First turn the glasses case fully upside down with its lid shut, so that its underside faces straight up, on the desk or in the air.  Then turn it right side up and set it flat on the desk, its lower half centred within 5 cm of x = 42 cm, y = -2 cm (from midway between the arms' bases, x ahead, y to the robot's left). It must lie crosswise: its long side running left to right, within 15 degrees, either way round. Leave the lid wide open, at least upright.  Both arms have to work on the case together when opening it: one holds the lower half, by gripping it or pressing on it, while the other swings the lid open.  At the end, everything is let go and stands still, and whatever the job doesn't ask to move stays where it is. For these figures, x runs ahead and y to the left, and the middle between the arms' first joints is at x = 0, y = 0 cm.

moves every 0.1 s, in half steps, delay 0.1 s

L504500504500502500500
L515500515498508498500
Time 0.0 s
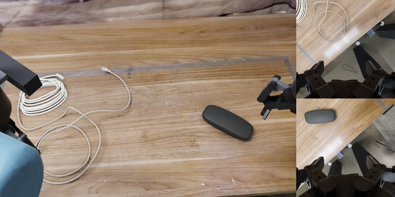C555 R572621317502600500580499440085 L446618305500600502581501442085

L531500531497516494500
L555502553493528489500
L580504575491540485500
L604510598488550479500
L626518620488562475500
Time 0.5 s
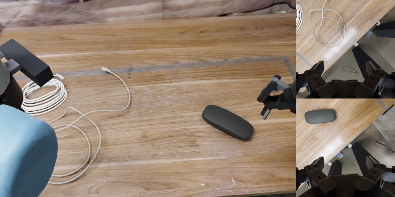C555 R572621317502600500580499440085 L452618311503600500575497434085

L646528638487570469500
L665542652487578465500
L680558663490582459500
L693576670492586455500
L651564632495566465500
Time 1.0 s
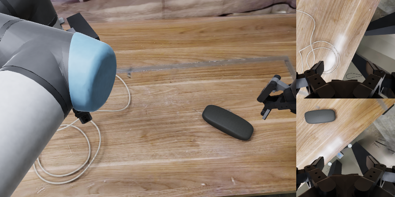C555 R572621317502600500580499440085 L473622332518598489545482412085

L657580633495568461500
L663596631498570460500
L678618639500576452500
L643600609499560462500
L649616608502562458500
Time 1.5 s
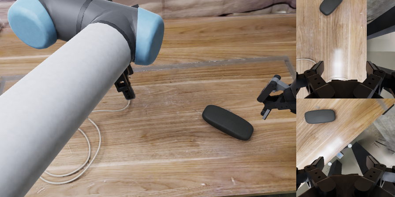C555 R572621317502600500580499440085 L498635353532592478505476403085

L651628604504560456500
L659648605507564450500
L664662601509564447500
L656668590509562447500
L644666575511556449500
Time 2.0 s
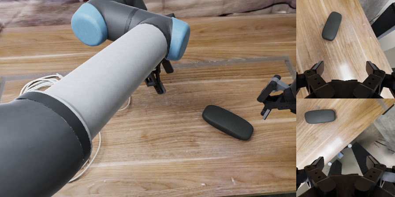C555 R572621317502600500580499440085 L521654369544584468468481407085

L625654560510550455500
L604638546510542461500
L583614534507532468500
L560586522504522476500
L539558512501514484500
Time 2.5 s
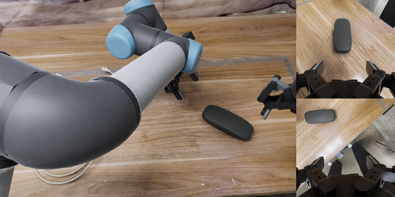C555 R572621317502600500580499440085 L539675379553575460443496418085

L522536506501508490500
L512520501500504496500
L506512499
L504508498
L502506498
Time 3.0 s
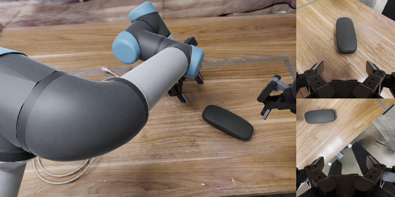C555 R572621317502600500580499440085 L542680380555572458440500420085

L502506498
L502506498
L502506498
L502506498
L500504498
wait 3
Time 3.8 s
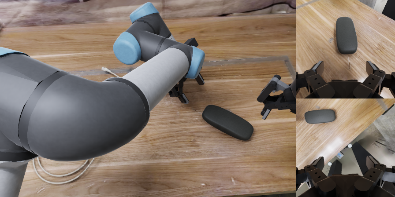C555 R572621317502600500580499440085 L543681380555572458440500420085

hold
L505508494
L522528482500494500500
L539554463500490500500
L555574447500484500500
L560580435500482500500
L552568438498484500500
L536548453498488500500
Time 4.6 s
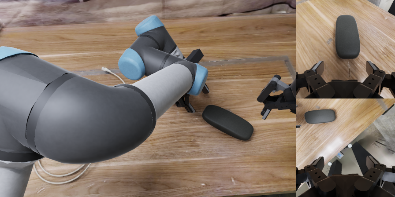C555 R572621317502600500580499440085 L548688375557573461444500417085

L523530470498492500500
L512516483
L505508490
L503504494
L500502496
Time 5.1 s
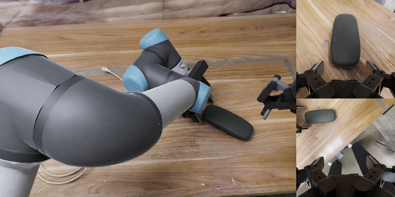C555 R572621317502600500580499440085 L552693370559572464447500415085

hold
hold
L500500498500500498460
L500498500500500498460
L500498500500500498460
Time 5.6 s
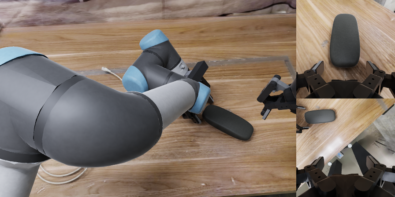C555 R572621317502600500580499440085 L552693370559572463448500415085

hold
L498498502500500500460
L498498502500500500460
L498488502500500500460
L498476502500500500460
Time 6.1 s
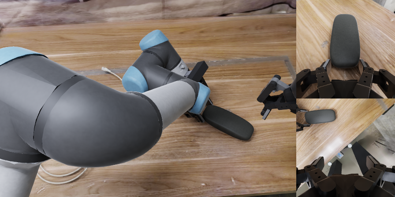C555 R572621317502600500580499440085 L552693370559572463448500415056

L498464504500488500460
L500454504502474500490
L499446506502460500490
L499444506502452500490
L499442506502446500490
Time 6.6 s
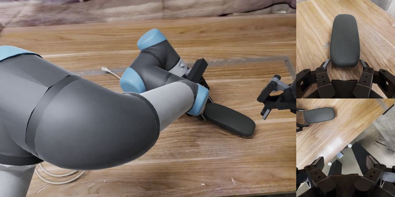C555 R572621317502600500580499440085 L552689370562572468455499411056

L501442506502444500490
L501442506502444498490
L501442506502444498490
L501440506502444498490
L499440506502442498490
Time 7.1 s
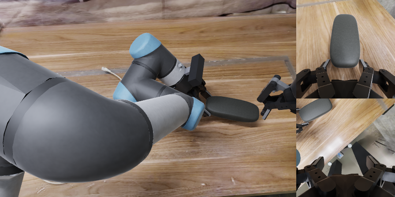C555 R572621317502600500580499440085 L552682370568572487482499402056

L499452506502456500490
L500464504502470500490
L500474504502482500490
L500482504502492498490
L500486502
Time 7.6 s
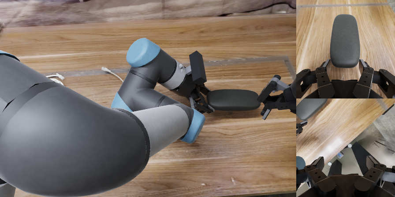C555 R572621317502600500580499440085 L552677371569572501503499400056

L500488502
L500490502
L500490502
L502490504
L502490504
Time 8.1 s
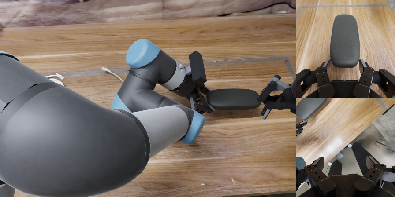C555 R572621317502600500580499440085 L552677371569572502504500400056

L500492502
L500492502
L500494502
L500494502
L500496502
L500496502
L500496502
L500496502
L500496502
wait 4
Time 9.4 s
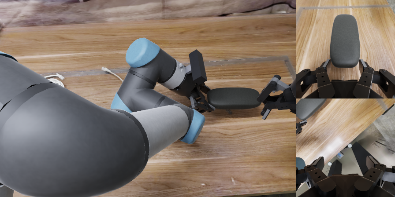C555 R572621317502600500580499440085 L552676371570572503504500400056

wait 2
L500500502
L501494510508502499490
L502488522518506496490
L505478537533510493490
L505466553549516490490
L504456565563520488490
L501446576577522487490
L498434586589524488490
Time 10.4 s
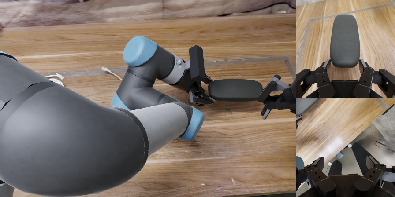C555 R572621317502600500580499440085 L553671377573567512498519402056

L494422592603526489490
L488410593613526490490
L480398593625524493490
L472386588633522496490
L463378579641516499490
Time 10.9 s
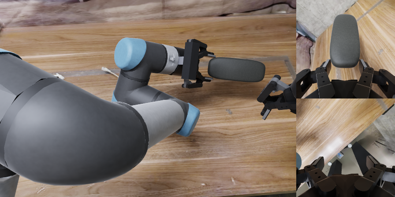C555 R572621317502600500580499440085 L552657390580550533489567427056

L452370568646510503490
L441366555650504506490
L432366540652498510490
L423366525652490512490
L415372508651482514490
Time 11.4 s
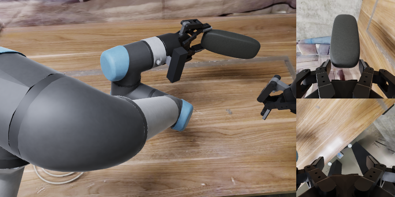C555 R572621317502600500580499440085 L545636401583515554485599494056

L408378494649476516490
L404388477645470515490
L401398465639464515490
L400412453631460512490
L401424445622456511490
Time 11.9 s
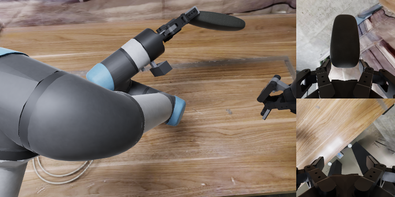C555 R572621317502600500580499440085 L532617399576475560475574563056

L403438439612454508490
L409452438602454505490
L417464438590456504490
L427474441578460503490
L436484448564464502490
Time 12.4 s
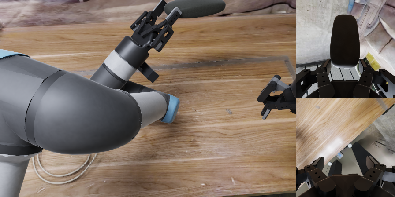C555 R572621317502600500580499440085 L518606391565444552455528585056

L450492457550470501490
L463498469536478499490
L476502482522486500490
L487506491512492499490
L492508495506496501490
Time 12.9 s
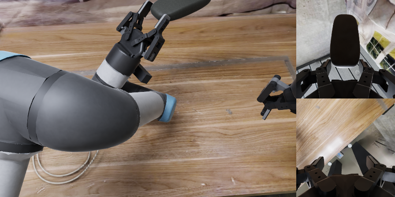C555 R572621317502600500580499440085 L511603384558432545443506582056

L496508500
L498510500
L500510502
L500510502
L500510502
L500510502
L500510502
L500510500
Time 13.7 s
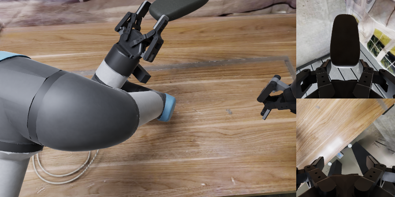C555 R572621316502600500580499440085 L510603384558431544442504582056

L500506500
L500504500
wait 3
L502502502496500500490
L503506508488504501490
L507512517474510502490
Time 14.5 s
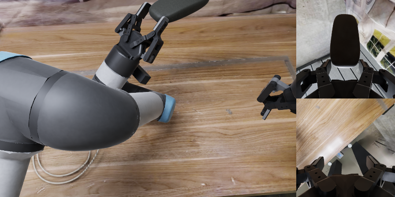C555 R572621316502600500580499440085 L510604384558432544442504582056

L512520527458518502490
L517530536438524502490
L518546542420530501490
L518564544402534499490
L516586540384536496490
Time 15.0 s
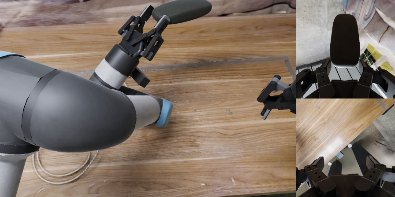C555 R572621316502600500580499440085 L512609389563445554450524583055

L511608531368536492490
L507630517355532487490
L498652496343526484490
L489670471333518479490
L479686442327510476490
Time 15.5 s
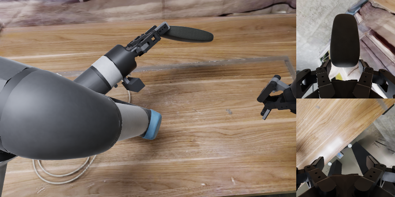C555 R572621316502600500580499440085 L514626394573485567465576555055

L468696413321500476490
L458700384319492476490
L449696355321482476490
L443688332325474478490
L439676314331466483490
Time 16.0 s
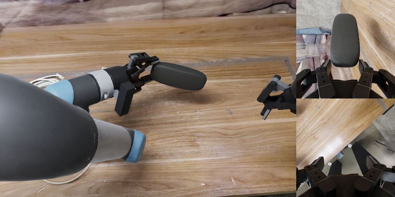C555 R572621316502600500580499440085 L509656381575536556477593471055

L438658302340462488490
L438640298350460490490
L442618302364458496490
L447598314380460497490
L453576335398464501490
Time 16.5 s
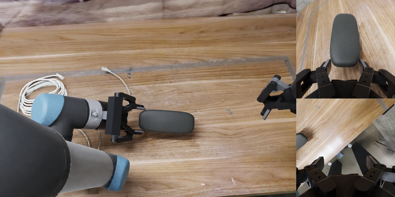C555 R572621316502600500580499440085 L500681353570566526494542409055

L462556364419472503490
L471538399442478503490
L482522434464486501490
L489510461480492500490
L496502480490496499490
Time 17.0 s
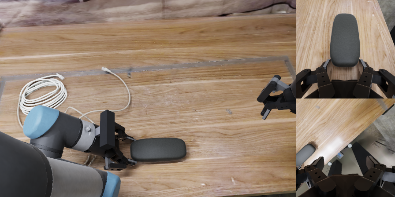C555 R572621316502600500580499440085 L495690334567574508508503400055

L497498488
L499496494
L500496496
L500496498
L500496498
L500496498
L500496498
L500496498
L500496498
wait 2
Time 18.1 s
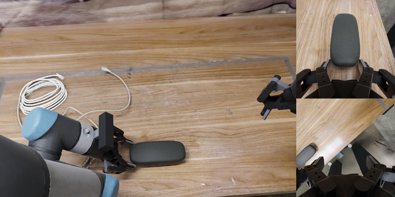C555 R572621316502600500580499440085 L494690332567574506509500400055

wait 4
L500504500
L500506500
L500508500
L500510500
L500512500
L498512500500500502490
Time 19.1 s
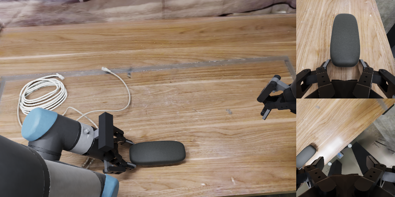C555 R572621316502600500580499440085 L494690332567574507509500400055

L498512500
L498512500
L500512500
L500512500
L500512500
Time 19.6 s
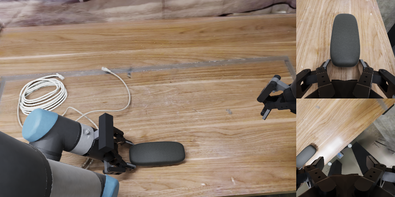C555 R572621316502600500580499440085 L494691332567574507509500400055

L500514500
L500514498500500502490
L500512498
L500510500
L500508500
